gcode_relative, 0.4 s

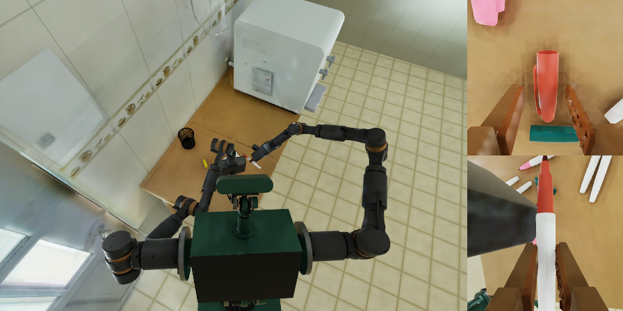R 455 -85 137, -8 58 -81, 61 -61 -50, 10. L 428 23 25, 1 -1 -100, -17 99 -1, 26. Camera -119 46 1204, 49 -3 -87, -5 -100 1

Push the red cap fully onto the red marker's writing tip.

T1 G91 G1 X0.0 Y0.0 Z0.0 A0.0 B0.0 C0.0 S0.0
T2 G91 G1 X0.3 Y-0.1 Z-3.9 A0.0 B0.0 C0.0 S25.5
